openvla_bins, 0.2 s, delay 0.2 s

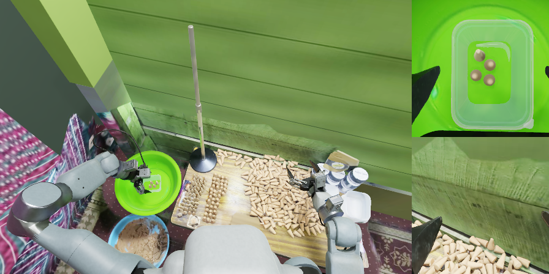R 376 109 1007, -24 -69 68, 96 -25 9, 101. L -273 228 1227, 43 40 81, 12 87 -49, 101. Camera 1176, -2 -50 -87

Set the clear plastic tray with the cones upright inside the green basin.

128 128 128 128 128 128 255 127 110 96 128 128 128 255
